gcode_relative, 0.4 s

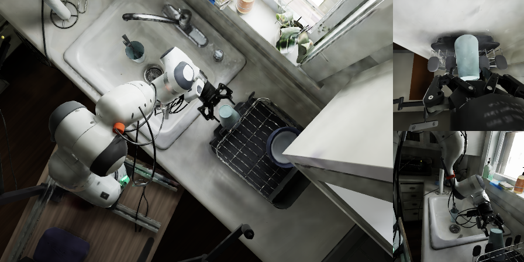R 434 -351 326, -25 -83 -49, 96 -29 0, 88. Camera 274 -294 1629, 3 2 -100, 42 -91 0

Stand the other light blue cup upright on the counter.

G91 G1 X-0.4 Y-0.8 Z-0.6 A0.0 B0.0 C0.0 S87.9
